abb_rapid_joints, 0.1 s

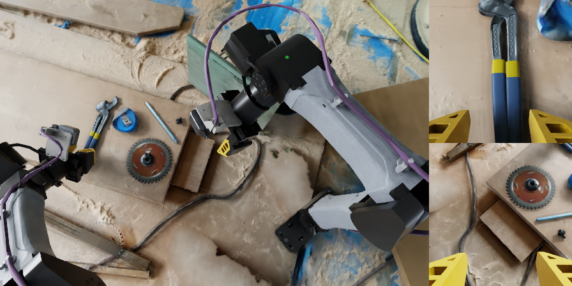R joints -1 88 86 -81 -41 -80, 283 -108 229, 11 65 -75, 99 -16 0, 52. L joints 6 127 94 -32 38 53, 510 163 73, 40 -58 -72, -82 -57 0, 42. Camera 149 -9 770, 22 -16 -96, -61 -79 -1
T_ROB_R: MoveAbsJ [-1.3,87.9,86.0,-81.2,-41.0,-79.6], vmax, fine, tool0;
T_ROB_R: g_MoveTo 51.6;
T_ROB_L: MoveAbsJ [6.0,126.7,94.1,-32.4,38.1,52.8], vmax, fine, tool0;
T_ROB_L: g_MoveTo 41.8;

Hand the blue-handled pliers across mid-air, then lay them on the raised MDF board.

T_ROB_R: g_MoveTo 52.0;
T_ROB_L: MoveAbsJ [6.0,124.1,98.1,-39.4,36.6,52.7], vmax, fine, tool0;
T_ROB_L: g_MoveTo 42.4;
